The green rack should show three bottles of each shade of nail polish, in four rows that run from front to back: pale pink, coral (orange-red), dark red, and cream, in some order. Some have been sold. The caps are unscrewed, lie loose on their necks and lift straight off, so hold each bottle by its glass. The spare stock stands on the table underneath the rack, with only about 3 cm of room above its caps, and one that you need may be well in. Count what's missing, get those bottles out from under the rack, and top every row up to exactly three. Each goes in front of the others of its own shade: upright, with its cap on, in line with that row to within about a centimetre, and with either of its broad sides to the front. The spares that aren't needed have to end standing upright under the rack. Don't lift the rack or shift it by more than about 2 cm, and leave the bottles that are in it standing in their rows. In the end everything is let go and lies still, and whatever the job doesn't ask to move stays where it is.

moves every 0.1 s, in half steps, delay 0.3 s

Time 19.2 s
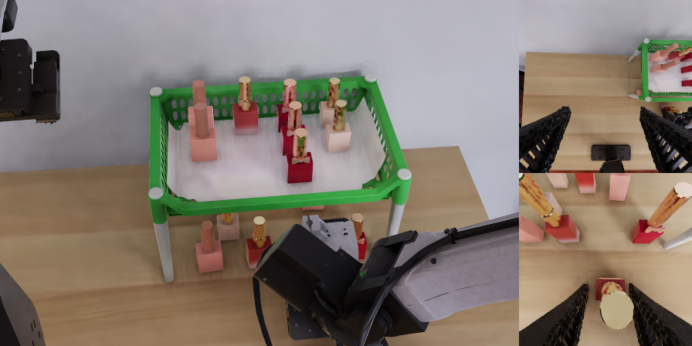C545 R519681371492578562599501511047 L438614379499588547600497508094

R499498502499500502494
R499498502499500502494
R499498502499500502504
hold
R498496499
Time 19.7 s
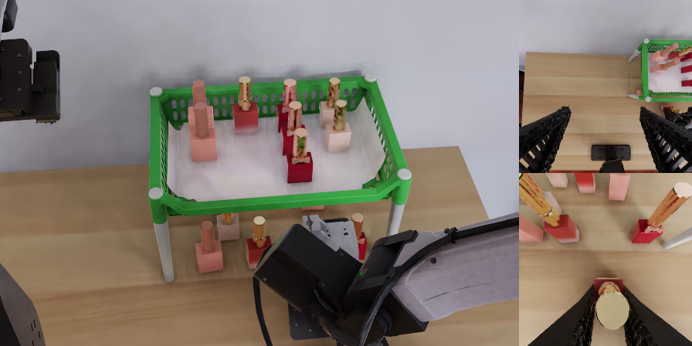C545 R519681372493579561599501511031 L438614379499588547600497508094

R498494499
R498484499
R498474499
R498446499
R498420501
R501404496502502494500
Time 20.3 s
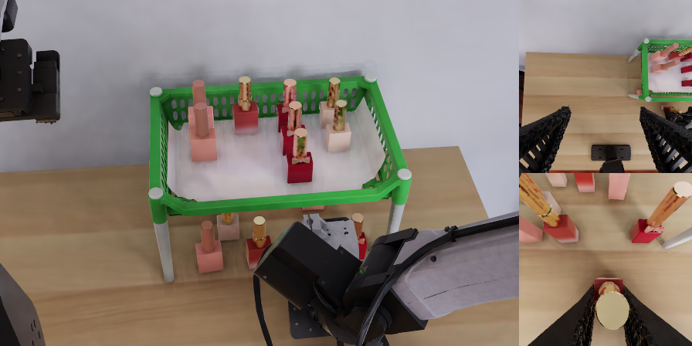C545 R519681371493579561599501511031 L438614379499588547600497508094

R509404490500504484500
R507412487498504477500
R505414489498506475500
R490418497497502479500
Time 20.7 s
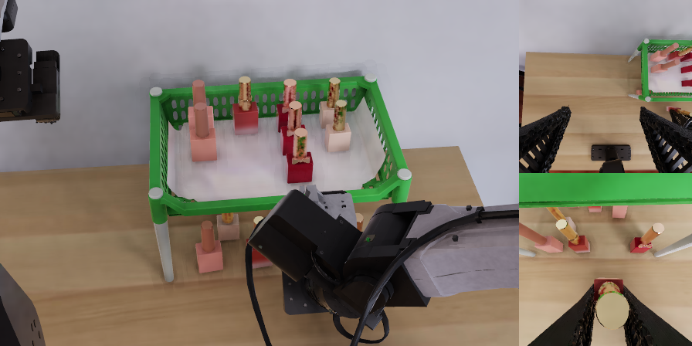C545 R517668372491579561599503511031 L438614379499588547600497508094

R481422503497498481500
R470426521497496487500
R457428536498494491500
R457448553499494496500
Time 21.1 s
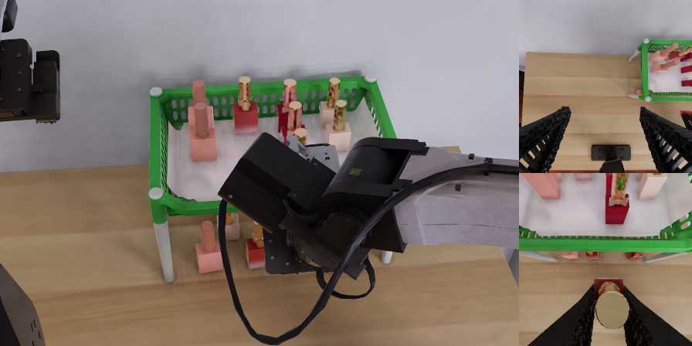C545 R512652373494580560599500511031 L438614379499588547600497508094

R463470563501494498500
R468484566502494499500
R470492550502492499500
R467492562504492501500
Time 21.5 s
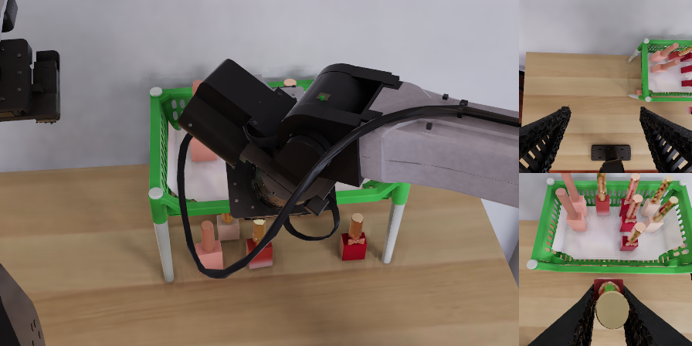C545 R503639380492579560599501512031 L438614379499588547600497508094

R466494574503494503500
R466496580505496505500
R463498585507496506500
R461498587507494506500
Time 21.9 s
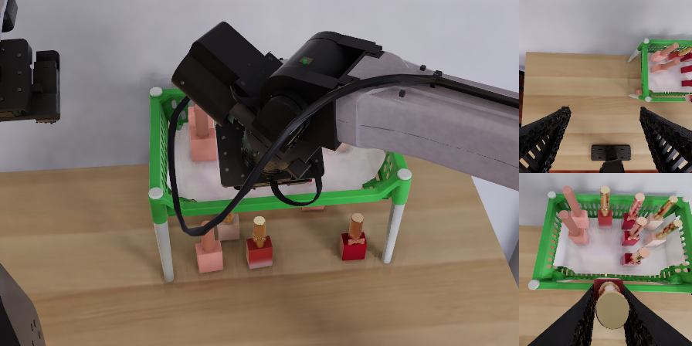C545 R501638389493580559599499512031 L438614379499588547600497508094

R460494580509494506500
R465514578509496506500
R471530565507498504500
R473534555507498504500
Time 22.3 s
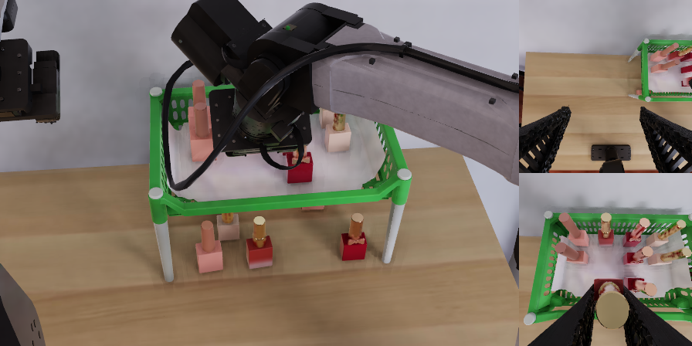C545 R499638401493580559599500511031 L438614379499588547600497508094

R474532545509498506500
R474528535512498509500
R479522525510498509500
R486534515507498504500
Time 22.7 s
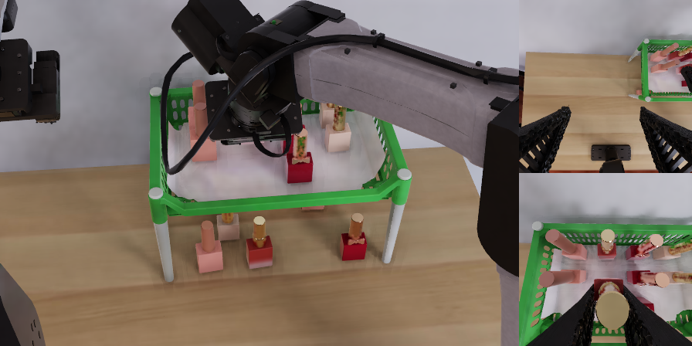C545 R497643409494580559599499511031 L438614379499588547600497508094

R489532511
R491536510
R492532508504500501500
R492528508
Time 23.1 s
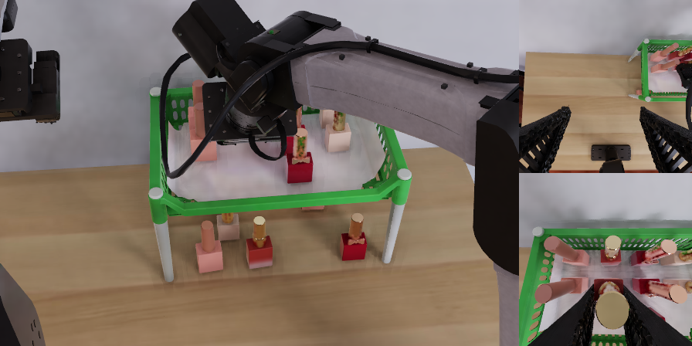C545 R496646411492579561599502511031 L438614379499588547600497508094

R491522510
R497524503502500501500
R502520501500500500500
R502518501
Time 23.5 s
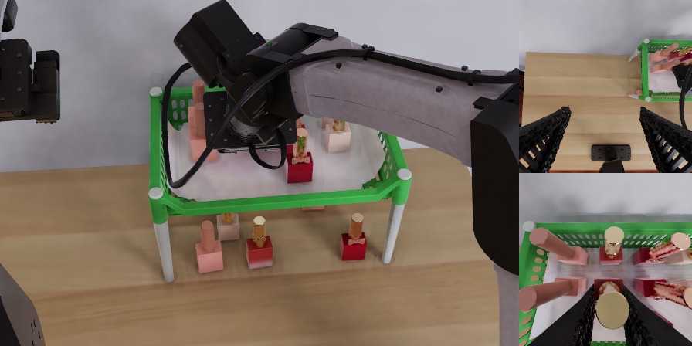C545 R496648411492579561599502511031 L438614379499588547600497508094

R500516500
R499514502
R498512501
R498512501
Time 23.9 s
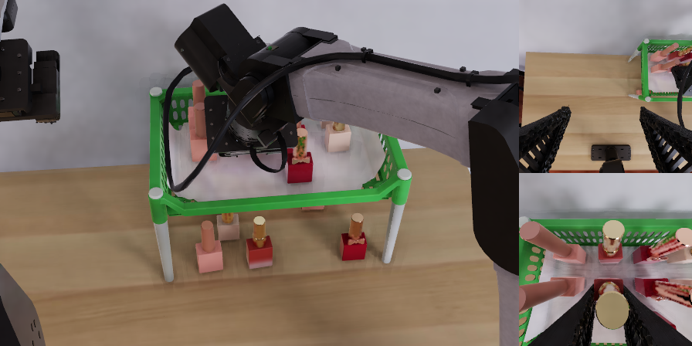C545 R496649411492579561599501511031 L438614379499588547600497508094

R498512501
R497508503
R495500505
R495498505
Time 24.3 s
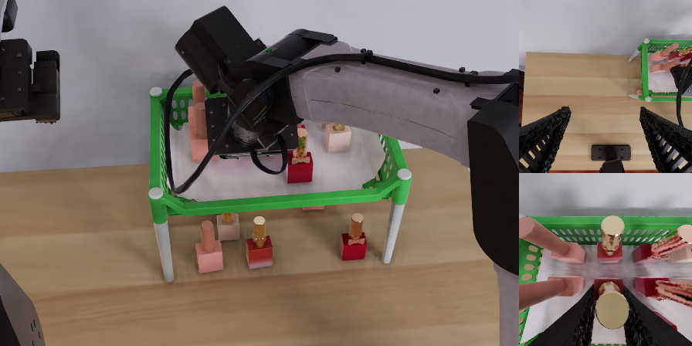C545 R497650411493580560599501511031 L438614379499588547600497508094

hold
hold
hold
hold
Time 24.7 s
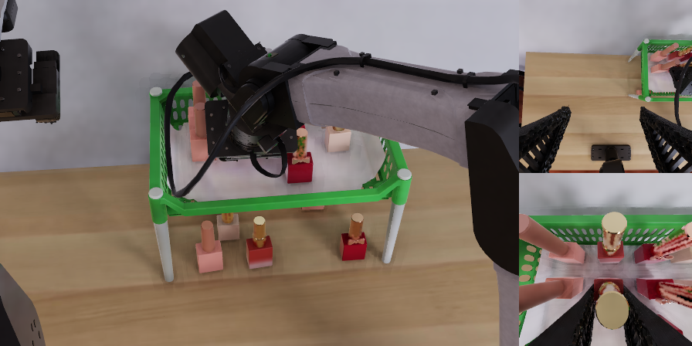C545 R496651411492579561599502511031 L438614379499588547600497508094

R501500498501500498514
R501500498501500498514
R501500498501500498509
hold
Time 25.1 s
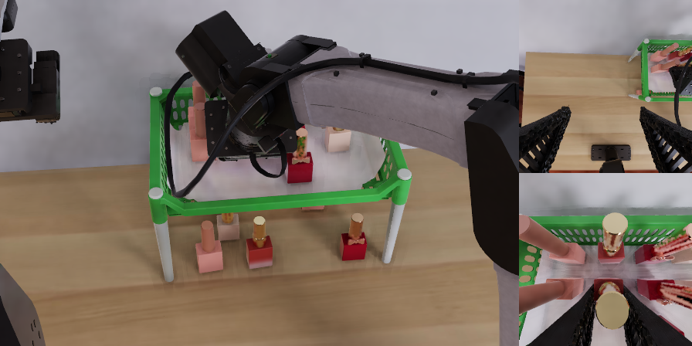C545 R496651411492579561599502511033 L438614379499588547600497508094

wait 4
R502498499
R504496499
R504486493
R505478489
R508458477
R508438463
R514414431506502500500
R521392406514506504500
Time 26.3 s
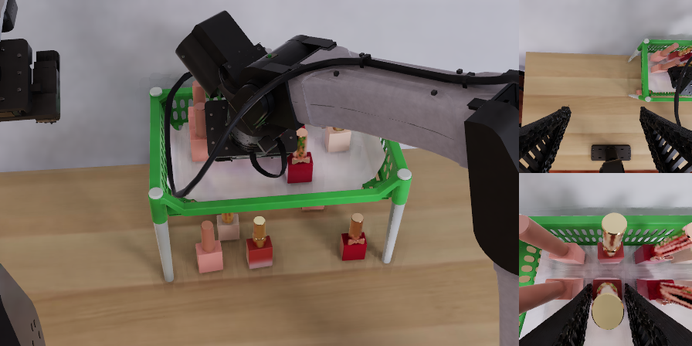C545 R496651411492579561599501511044 L438614379499588547600497508094

R521388390528510512500
R524404384535512515500
R526456393537508516500
R521488412541504517500
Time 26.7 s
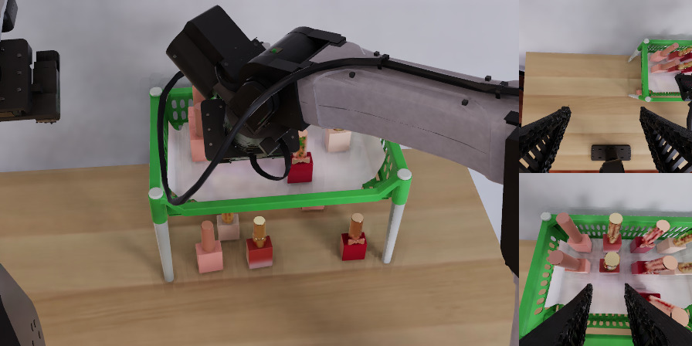C545 R496641401491576564599501513044 L438614379499588547600497508094

R516522438541500517500
R505528456544498520500
R496508482534502521500
R491510496530502520500
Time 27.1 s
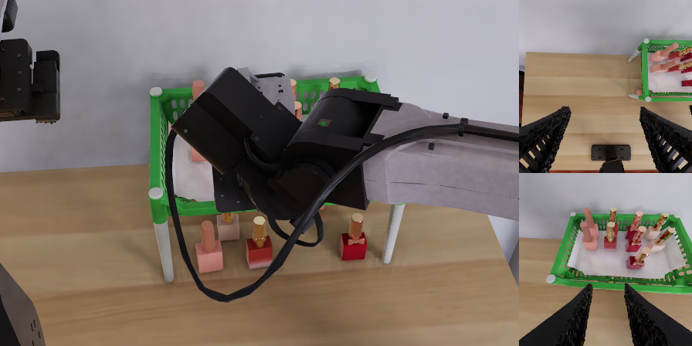C545 R499636381485564575599503517044 L438614379499588547600497508094

R487516501528504520500
R493534494526502513500
R494542492524500511500
R492544498526502513500
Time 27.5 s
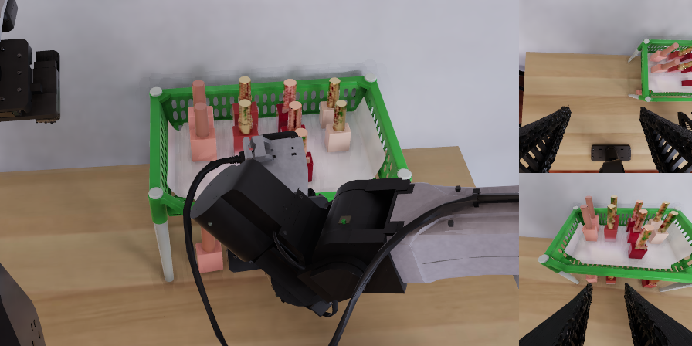C545 R501645376482552583598504519044 L438614379499588547600497508094

R494552498526502513500
R494556498526502513500
R492546500523502514500
R489536501523502516500
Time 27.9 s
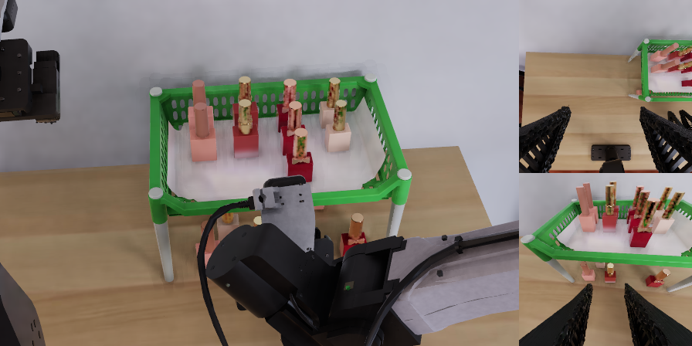C545 R502655374480544588598504520044 L438614379499588547600497508094

R489530510521502516500
R492530516519502513500
R481528524515496512500
R470526529511492511500
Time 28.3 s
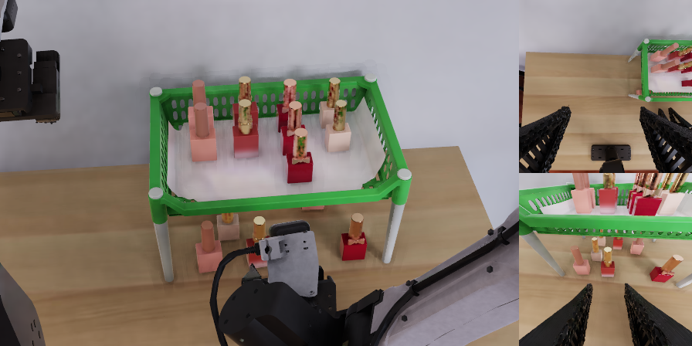C545 R504668373480536591598502521044 L438614379499588547600497508094

R470510527509492513500
R471506530506492510500
R473502530502492509500
R477510533501494504500
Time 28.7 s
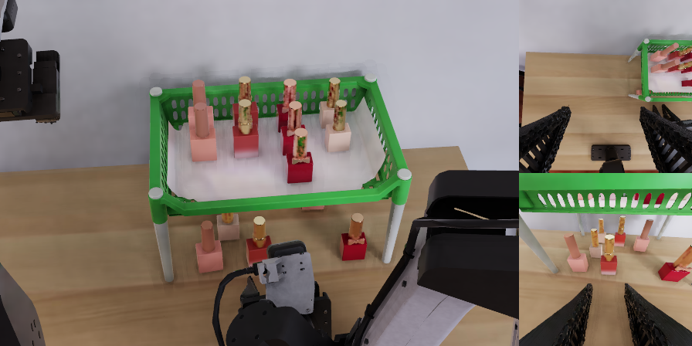C545 R503675376479531593598501522044 L438614379499588547600497508094

R476510529499494502500
R478508519499494502500
R482506514499496504500
R489508511498498501500
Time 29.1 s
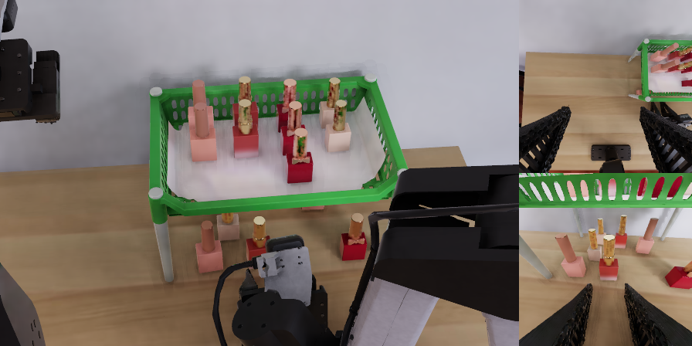C545 R502677380478529593597502522044 L438614379499588547600497508094

R493512511
R497514512496498499500
R497516510
R496514509
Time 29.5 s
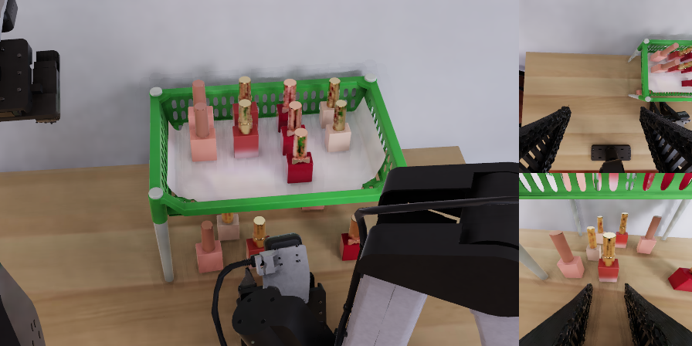C545 R502678382478530593597501522044 L438614379499588547600497508094

R492512506
R491508504
R491508504
R491508504
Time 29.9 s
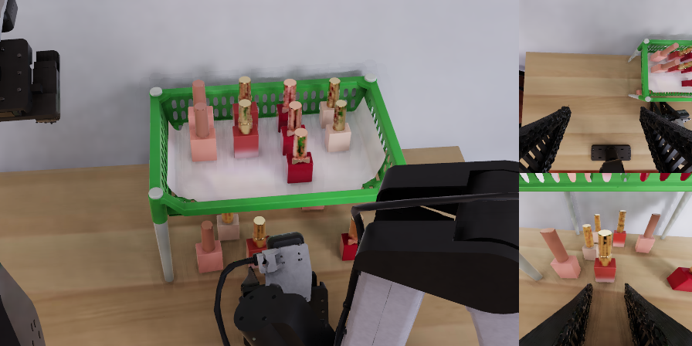C545 R503680383480531593598500521044 L438614379499588547600497508094

R491508504
R493506502
R493500502
R493498502
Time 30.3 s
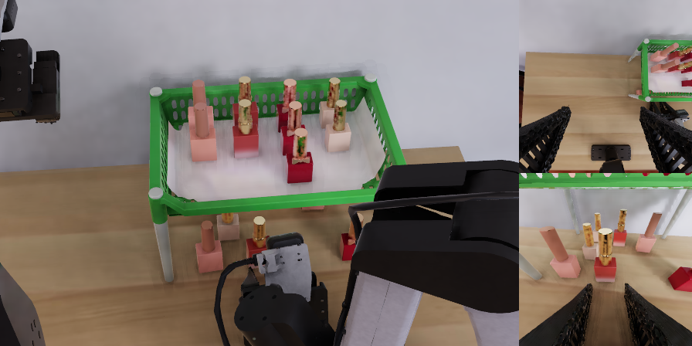C545 R503681383479531593598500522044 L438614379499588547600497508094

R496498501
R498498501
R498498501
R498498501
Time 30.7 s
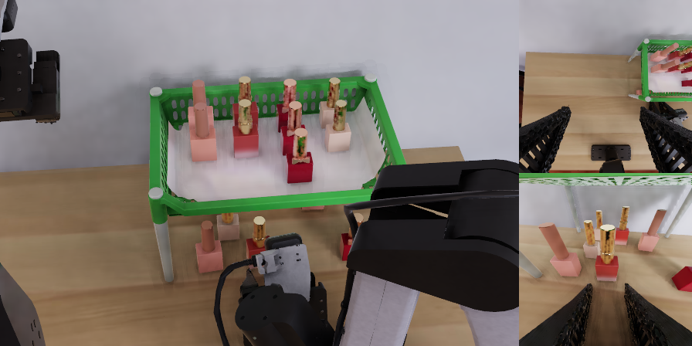C545 R502681383478532592597501523044 L438614379499588547600497508094

hold
hold
hold
hold
R504512509495510497509
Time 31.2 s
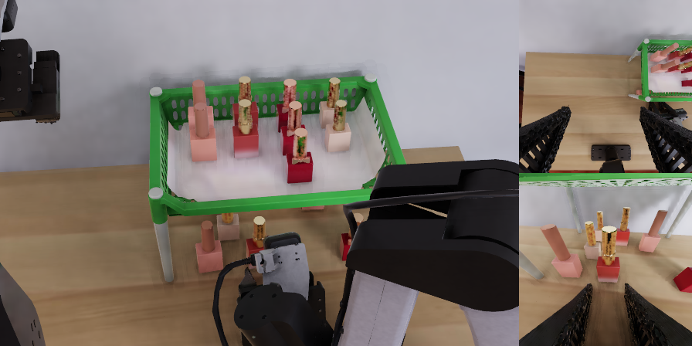C545 R502681383477531592597501523044 L438614379499588547600497508094

R506522518489516495509
R508524517489516493505
R515522514492512492500
R515520512494508490500
R510512515498506493500
R502506515
